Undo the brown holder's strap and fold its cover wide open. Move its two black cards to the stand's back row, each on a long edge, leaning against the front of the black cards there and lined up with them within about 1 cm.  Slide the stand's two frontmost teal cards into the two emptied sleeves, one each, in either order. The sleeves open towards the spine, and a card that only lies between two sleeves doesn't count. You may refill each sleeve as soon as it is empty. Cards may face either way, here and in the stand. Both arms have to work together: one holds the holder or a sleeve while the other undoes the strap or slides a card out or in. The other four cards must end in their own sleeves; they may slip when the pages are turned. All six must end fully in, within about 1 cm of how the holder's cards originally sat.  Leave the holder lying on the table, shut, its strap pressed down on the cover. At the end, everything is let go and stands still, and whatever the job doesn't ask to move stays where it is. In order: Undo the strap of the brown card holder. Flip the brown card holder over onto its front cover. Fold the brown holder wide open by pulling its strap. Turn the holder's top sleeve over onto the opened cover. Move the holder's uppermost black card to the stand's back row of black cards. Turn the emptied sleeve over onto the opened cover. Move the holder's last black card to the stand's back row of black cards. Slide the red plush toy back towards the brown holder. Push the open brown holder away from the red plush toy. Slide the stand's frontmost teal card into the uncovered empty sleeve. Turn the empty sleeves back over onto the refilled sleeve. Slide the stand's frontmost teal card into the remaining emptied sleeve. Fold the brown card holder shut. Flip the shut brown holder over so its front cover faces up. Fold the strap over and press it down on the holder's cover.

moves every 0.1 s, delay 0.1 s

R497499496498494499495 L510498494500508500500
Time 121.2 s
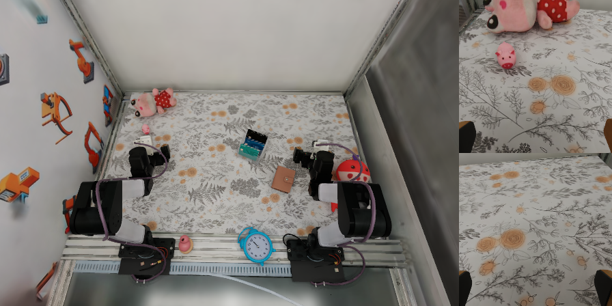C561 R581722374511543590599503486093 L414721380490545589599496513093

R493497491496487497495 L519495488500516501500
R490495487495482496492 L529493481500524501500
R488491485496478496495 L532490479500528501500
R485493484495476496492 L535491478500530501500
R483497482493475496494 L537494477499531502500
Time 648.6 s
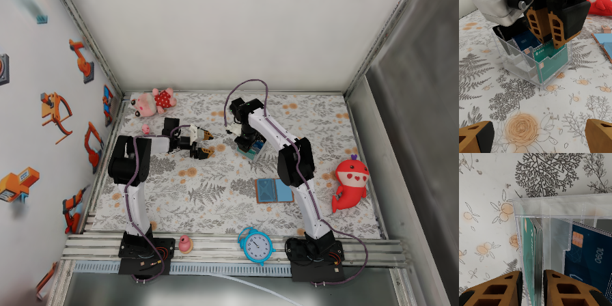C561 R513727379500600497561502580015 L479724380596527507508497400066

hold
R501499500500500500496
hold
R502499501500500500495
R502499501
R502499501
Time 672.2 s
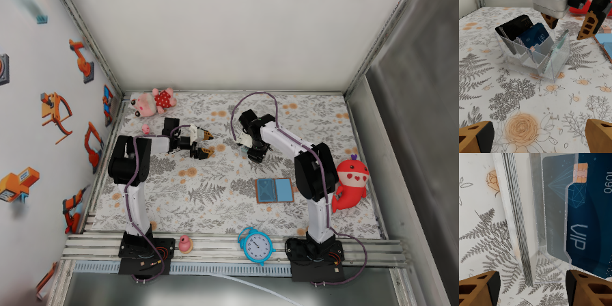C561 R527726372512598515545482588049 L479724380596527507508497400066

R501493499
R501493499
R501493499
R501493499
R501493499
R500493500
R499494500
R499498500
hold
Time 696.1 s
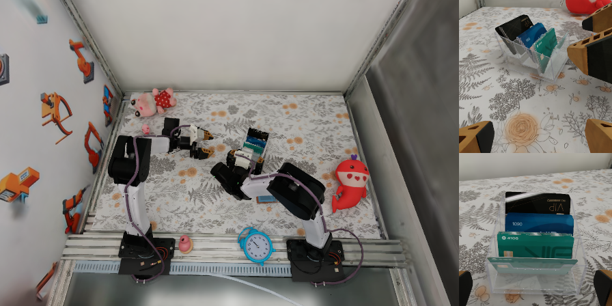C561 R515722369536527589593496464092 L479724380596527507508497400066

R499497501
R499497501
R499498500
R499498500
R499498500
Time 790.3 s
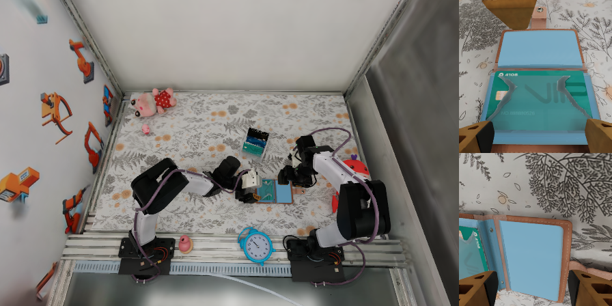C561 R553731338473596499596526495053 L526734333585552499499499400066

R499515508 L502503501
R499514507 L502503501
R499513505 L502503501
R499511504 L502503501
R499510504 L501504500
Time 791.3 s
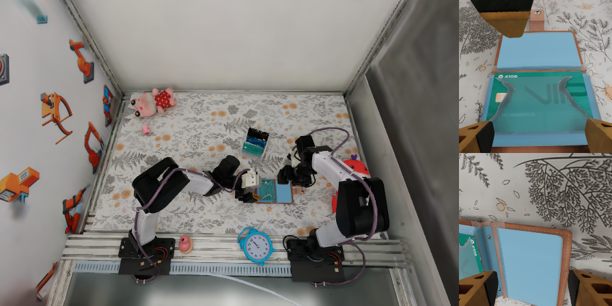C561 R553733340474596500596526496053 L526734333586550497497499400066

R499509502 L500504500
R499505502 L500504500
R499502502 L500504500
R499500502 L500504500
L500504500
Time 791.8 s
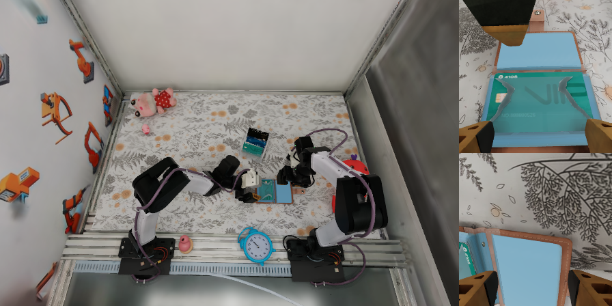C561 R553735340474596500596526496053 L527734333586550497497499400066

L500504500
L500502500
L501500500500500500500
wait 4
R499503501
R498506501
R498506500
R498506499
R498505498
R497504498499500501500
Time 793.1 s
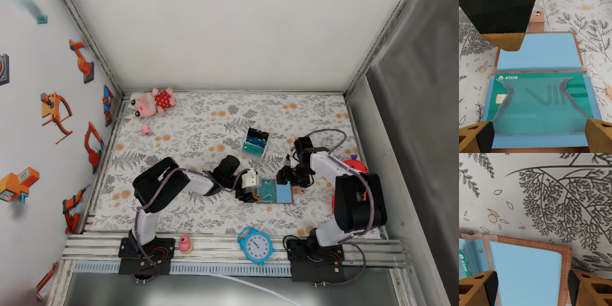C561 R553736341474596501596526497053 L527734333586550497496499400066

R496502497499500502500
R495501497499500503500
R494500497499500504500
R494500497499500504500
R494500497499500504500
R494500496499500504500
R494500496499500503500
R494500496499500503500
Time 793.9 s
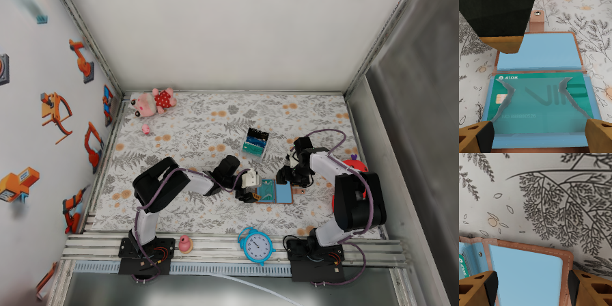C561 R553737341473596501596527497053 L527734333587550497496499400066

R495500496499500503500
R495500496499500503500
R495500496498500503500
R495500496498500503500
R494500496499500503500
R494500496499500503500
R495500496499500503500
R495500496498500503500
R495500496498500503500
R495500496499500503500
R494500496499500503500
R495500496499500503500
R495500496498500503500
R495500496498500503500
R495500496499500503500
R494500496499500503500
R495500496499500503500
R495500496498500503500
R495500496498500503500
R494500496499500503500
R494500496499500503500
R495500496499500503500
R495500496498500503500
R495499496498500503500
R495499497499500503500
R496498498499500503500 L501500501
R496498498499500503500
R496498498499500503500
R496498498499500503500
R496498498499500503500
R496498498499500503500
R497498498
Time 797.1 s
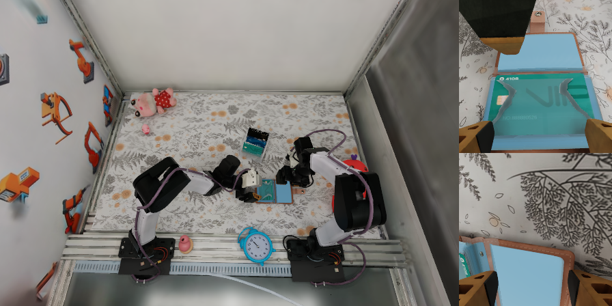C561 R552737341472596501596528497053 L527734333587550496496499400066

R498498498
R499499498
R499499498
R499499498
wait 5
R500498499499500504500
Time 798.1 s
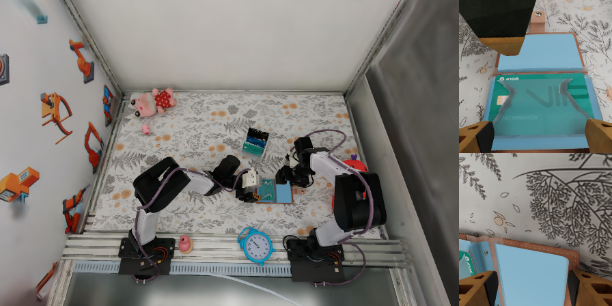C561 R552737341470596501595530496053 L527734334587550496496499400066

R499498499499500508500
R499497499499500511500
R497497498500499513500
R496499497499499510500
R495500496499498506500
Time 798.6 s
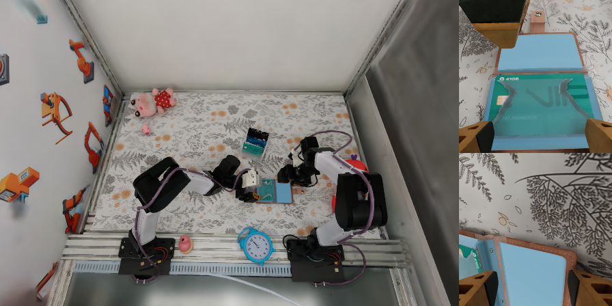C561 R552735342460592502591540495053 L527734334587550496496499400066

R495501497499498503500
R497502497
R498502497
R498502497
R498503497
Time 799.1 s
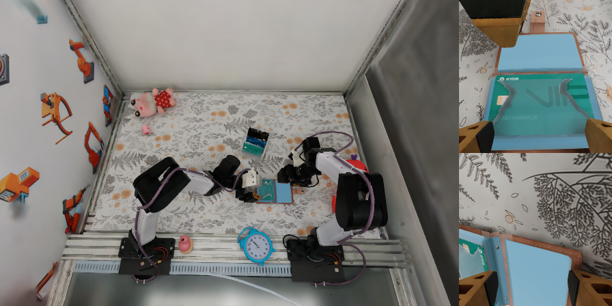C561 R552735341458591501591542496053 L527734334587550496496499400066

R498503497
R498503497
R498503497
R498503497
R499503497
R499502498
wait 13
R499501499
R498501498
R497501498500499500500
R498501498
R498501498
R498501498
R498501498
R498501498
R498501498
R498501498
R498501498
R498500498
R498501499
R498501498
R498500499
R498501498
R499499499500500502500
R499497499500501504500
R499495500500501505500
R499494499500500506500
R499493499500500506500
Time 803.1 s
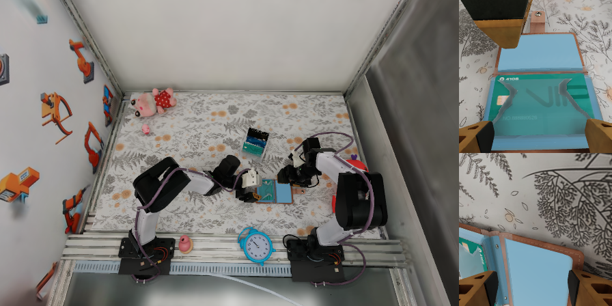C561 R552735341456590501590544496053 L527734334587550496496499400066

R499492499500500506500
R499492499499501506500
R499493500499501504500
R502494502
R504494504
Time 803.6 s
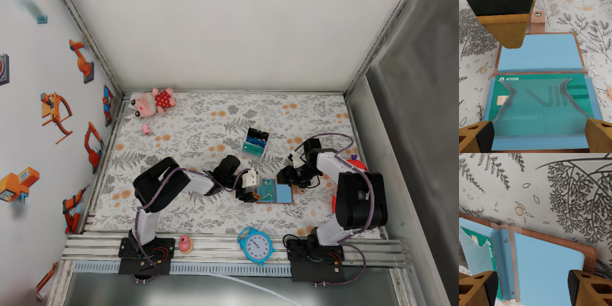C561 R550735340451587499587548497053 L527734334587550496496499400066

R504494504
R504495505
R505495505
R505495505
R505495505
R505495505
R505495505
R504495505
R502495505
R501495505
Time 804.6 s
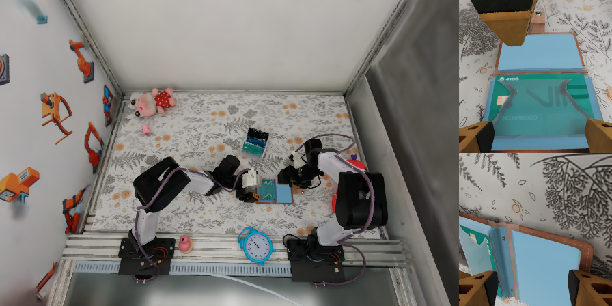C561 R551735339451587499587549495053 L527734334587550496496499400066

R501495506
R501495506
R501495506
R501495506
R501495506
R501495506
R501495506
R500495506
R500496504
R500498502
hold
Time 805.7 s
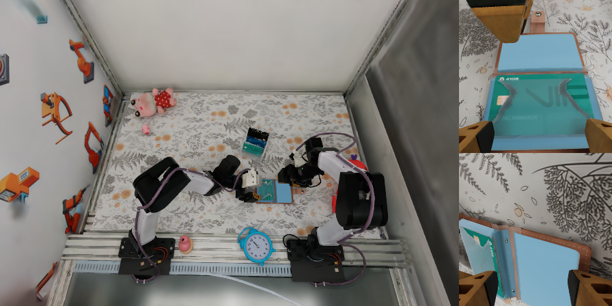C561 R551734341451587500587549496053 L527734334587550496496499400066

hold
R501500501501500495500
R503502501501500489500
R504504501501500483500
R506504502501500479500
R507504503502501478500
R510504503502503477500
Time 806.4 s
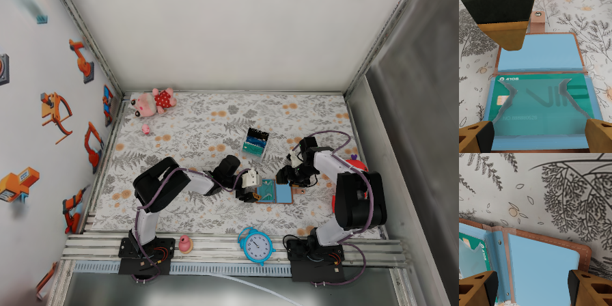C561 R551735340463593498593537498053 L527734334587550496496499400066

R510506502502503480500
R508506503502503483500
R507505504502503488500
R506504504502503491500
R505504504502503493500
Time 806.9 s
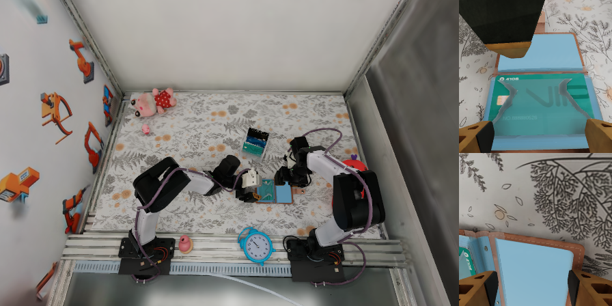C561 R552737340476597498597524497053 L527734334587550496496499400066

R504504504502502494500
R503504503502502495500
R503503503502501495500
R502503503502501495500
R502503503502501495500
R502503503502501495500
R502503503502501495500
R502503503502501496500
R502503503502501496500
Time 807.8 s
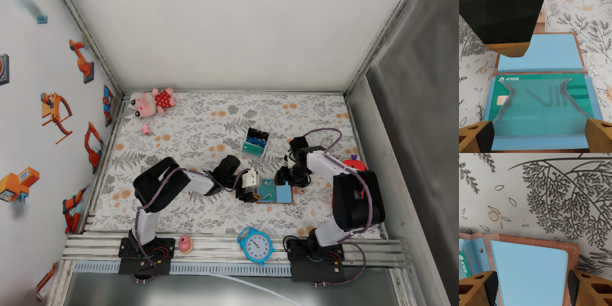C561 R552737340478597498597522496053 L527734334587550496496499400066

R502503504502501496500
R502503504502501496500
R502503504502501496500
R502503503502501496500
R502503503502501496500
R502503503502501496500
R502503503502501497500
R502503503502500497500
R501503503502500497500
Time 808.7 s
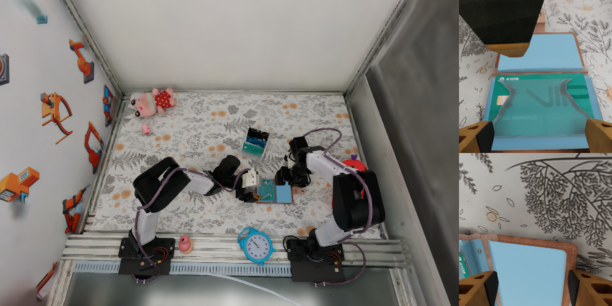C561 R552737340479598498598521496053 L527734334587550496496499400066

R501503503502500497500
R501503503502500497500
R501503503502500497500
R501503503502500497500
R502503503
R502502502
R502502500
R501502499
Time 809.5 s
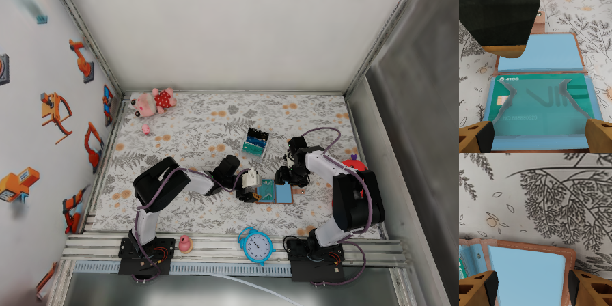C561 R552737341481598500598519497053 L527734334587550496496499400066

R501502499
R500502499
R500502499
R500502499
R501502499
R501502499
R500502499
R501502498
R501502498
R500502498
R500502498
R501502498
R501502498
R501502498
R500502498
R500503498
R500502498
R500503498
R500503498
R500503498
R501502497
R501503497
R501503497
R501503497
R501503497
R500502497
R501503497
R501502497
R501502497
R501502497
R501502497
R501502497
R500502497
R500502498
hold
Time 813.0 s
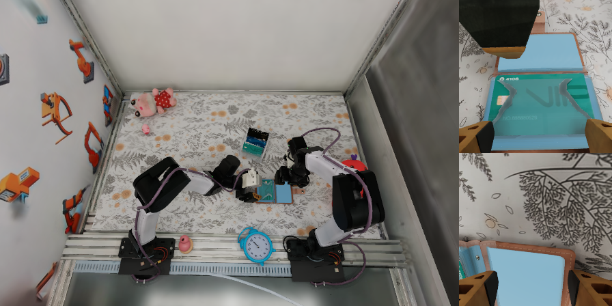C561 R552737341481598500598519496053 L527734334587550496496499400066

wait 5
R499500500
R497500499
R496499499
R495499499
R495499499
R496499499
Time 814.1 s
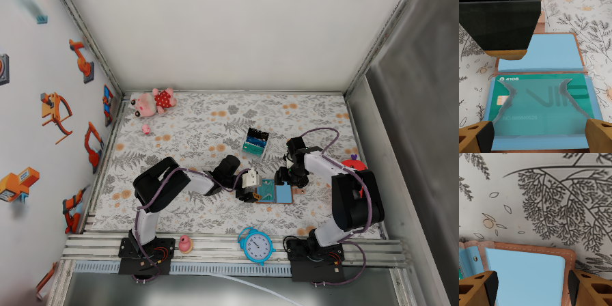C561 R552738341484599500599516496053 L527734334587550496496499400066

R496499499
R497499499
R498499499
R498499499
R498499499
R498499499
R498499499
R498499499
R498499499
R498499499
R498499499
R498499500
R498499500
R498499500
R498499500
R498499500
R498499500499500501494
R498499500499501501494
R497499500
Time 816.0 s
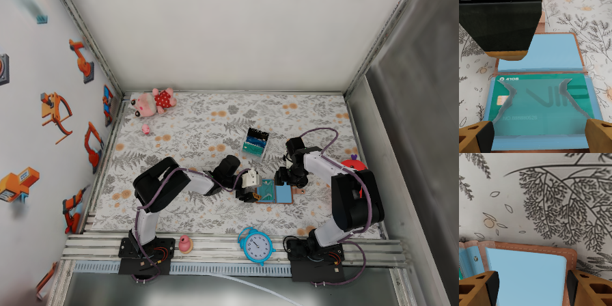C561 R553738341485599500599515496048 L527734334587550496496499400066

R496499500
R496499500
R496499500
R496499500499500502495
R496499500499500502495
R496499500
R495499500499500503500
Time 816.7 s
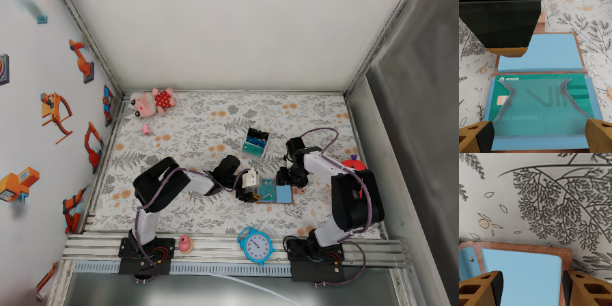C561 R553738341485599500599515496045 L527734334587550496496499400066

R495499499499500503500
R494499500499500503500
R494499500499500503500
R494499500499500503500
R494499500499500503500
R494499500499500503500
R495499500499500503500
R495498500500500503500
R495498500500500503500
R495498500500500503500
R495498500500500503500
R495498500500499503500
R495498500500499503500
R495498500
R495498500
R495498500
R495497500
R495497500
R495497500
R495497500
R495497500
R495497500
R496497500
R496497500
R496497500
R496497500
R496497500
R496497500
R496497500
R496497500
R496497500
R496497500
R496497500
R496497500
R496497500
R496497500
R496497500
R496497500
R497497500
R497497500
R497497500
R497497500
R497496501
R497496500
R497495500
R496495500
R497495501
R497495501
R497495501
R497495501
R497495501
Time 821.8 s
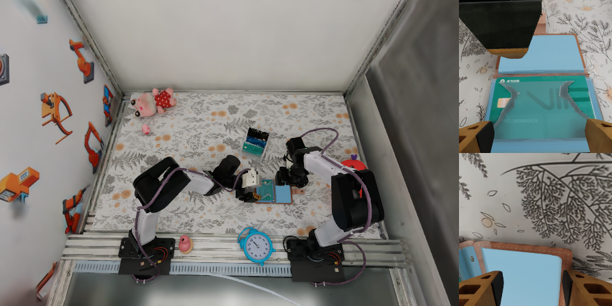C561 R552738340484599499599516495044 L527734334587550497496499400066

R497495501
R497496501
R497497501
R497498501
R498498501
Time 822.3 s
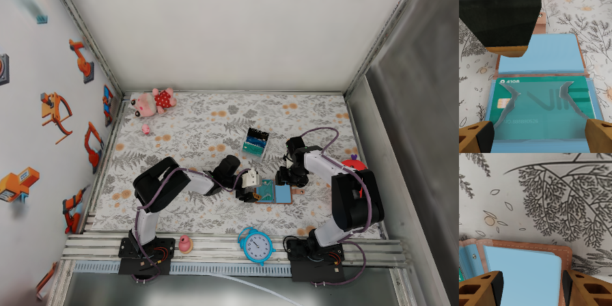C561 R552737340483599499598517495044 L527734334587550497496499400066

R498498501
R498498501
R498498501
R498498501
R498498501
R498498501
R498498501
R498498501
R499495500501500503500
R499493499501500506500
R498489499501500511500
R498487499501500515500
R497485499501499517500
R496485499501498518500
R503487500502499515500
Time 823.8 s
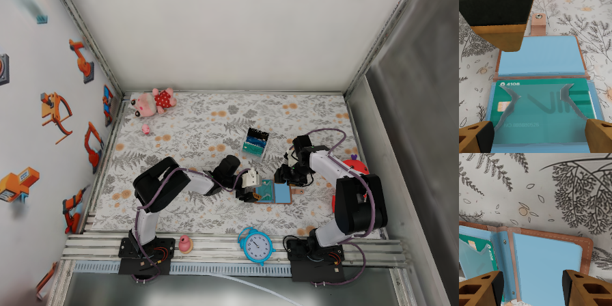C561 R546731340459591498591541495044 L527734334587550497496499400066

R510490502502500512500
R510491502503500509500
R509492501502500507500
R507493501502500505500
R507494502502501504500
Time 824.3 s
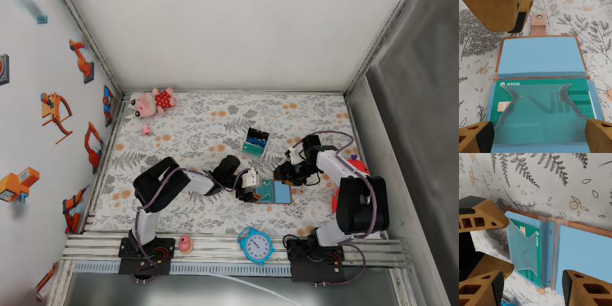C561 R542725340436577499577563495044 L527734334587550497496499400066

R508498503503501501500
R509501503503501499500
R510503503503501496500
R512505503503502495500
R515508504503502492500
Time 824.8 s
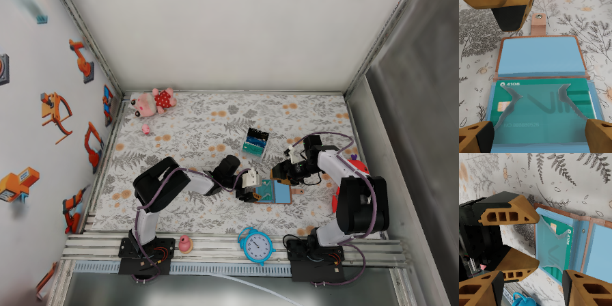C561 R538721340427568499568573496044 L527734334587550497496499400066

R517510504503502491500
R518512504503502489500
R519513504503502489500
R519513504503502488500
R519513504503502488500
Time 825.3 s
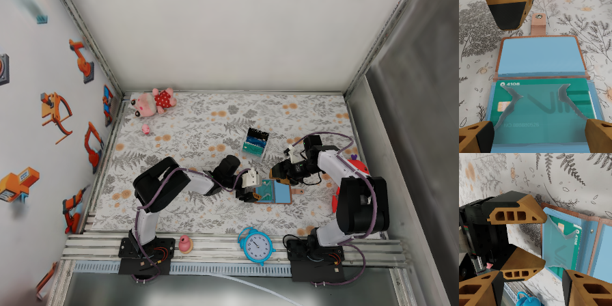C561 R537720340426567499567574496044 L527734334587550497496499400066

R519513504503502488500
R519513504503502488500
R519513504503502488500
R519513504502502488500
R518514503502502489500
R515514502501501489500
R513513501501500490500
R512513501501500490500
